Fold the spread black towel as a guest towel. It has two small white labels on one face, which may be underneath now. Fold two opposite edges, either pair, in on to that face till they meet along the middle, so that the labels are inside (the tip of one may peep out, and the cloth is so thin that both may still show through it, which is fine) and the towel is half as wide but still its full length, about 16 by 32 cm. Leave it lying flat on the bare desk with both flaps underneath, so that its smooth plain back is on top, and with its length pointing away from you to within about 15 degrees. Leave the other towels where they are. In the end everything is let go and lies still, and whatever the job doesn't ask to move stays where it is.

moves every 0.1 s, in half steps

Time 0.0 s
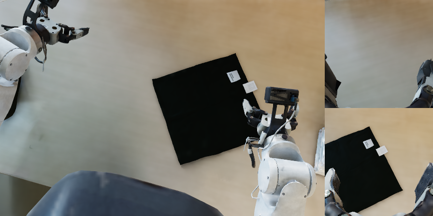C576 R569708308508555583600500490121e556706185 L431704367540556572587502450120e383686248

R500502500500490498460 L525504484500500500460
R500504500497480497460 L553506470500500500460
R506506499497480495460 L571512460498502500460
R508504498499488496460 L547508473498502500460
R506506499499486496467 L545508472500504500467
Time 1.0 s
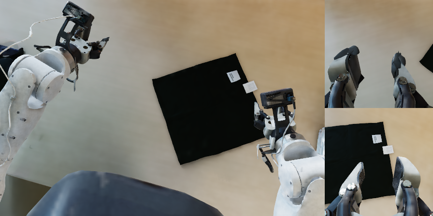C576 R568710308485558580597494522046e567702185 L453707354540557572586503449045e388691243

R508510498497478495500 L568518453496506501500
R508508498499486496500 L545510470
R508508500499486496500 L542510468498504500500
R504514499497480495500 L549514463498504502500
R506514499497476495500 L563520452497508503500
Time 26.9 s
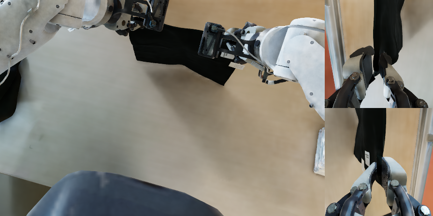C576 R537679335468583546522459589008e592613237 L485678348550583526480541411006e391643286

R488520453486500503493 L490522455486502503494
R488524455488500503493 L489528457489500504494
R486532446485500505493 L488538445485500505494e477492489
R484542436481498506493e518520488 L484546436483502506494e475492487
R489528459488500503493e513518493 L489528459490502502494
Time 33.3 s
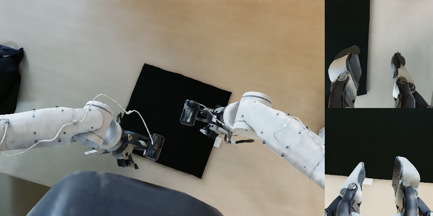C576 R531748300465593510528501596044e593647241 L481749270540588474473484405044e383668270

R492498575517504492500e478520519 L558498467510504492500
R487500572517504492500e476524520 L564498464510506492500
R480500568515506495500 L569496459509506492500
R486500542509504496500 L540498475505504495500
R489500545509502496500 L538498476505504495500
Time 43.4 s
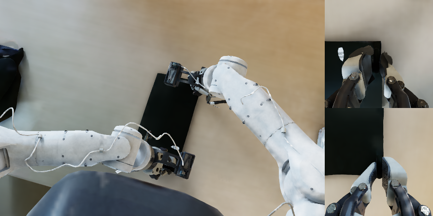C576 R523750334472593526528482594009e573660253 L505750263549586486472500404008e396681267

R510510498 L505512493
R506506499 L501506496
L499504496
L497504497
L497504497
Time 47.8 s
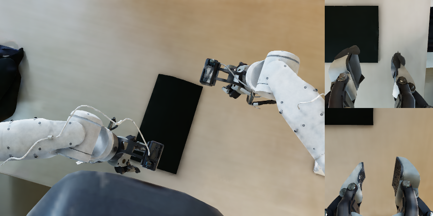C576 R546729328473593525528482594045e592650241 L483729268548586485472500404044e375665265

hold
hold
hold
hold
hold
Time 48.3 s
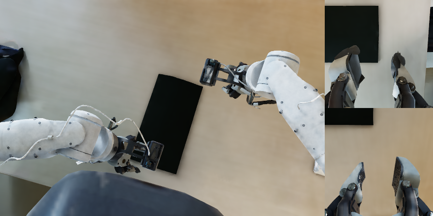C576 R546729328473593525528482594045e592650241 L483729268548586485472500404044e375665265

hold
hold
hold
hold
hold
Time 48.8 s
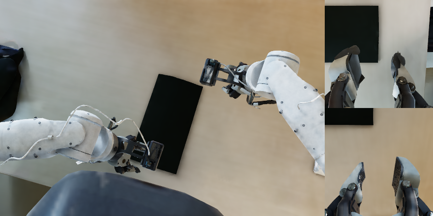C576 R546729328473593525528482594045e592650241 L483729268548586485472500404044e375665265

done
